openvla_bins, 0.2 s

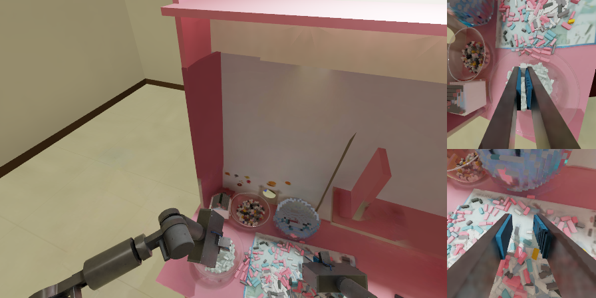R 298 379 725, -10 14 98, 99 5 10, 27. L 8 327 709, 45 55 71, -19 83 -53, 5. Base. Camera 840, -1 -75 -66

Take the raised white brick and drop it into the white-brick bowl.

133 133 136 126 137 112 95 123 128 140 141 113 139 0 128 128 128
